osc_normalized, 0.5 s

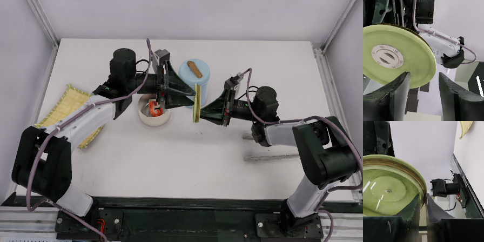R 287 -31 197, 20 98 -1, -3 -1 -100, 4. L 287 4 291, 11 -99 -12, 4 -12 99, 37. Camera -175 13 945, 50 2 -87, 2 -100 0

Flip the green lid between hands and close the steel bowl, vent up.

[0.000, 0.000, 0.000, 0.000, 0.000, 0.000, 1.00, 0.001, -0.022, -0.002, 0.006, -0.003, -0.012, 0.13]
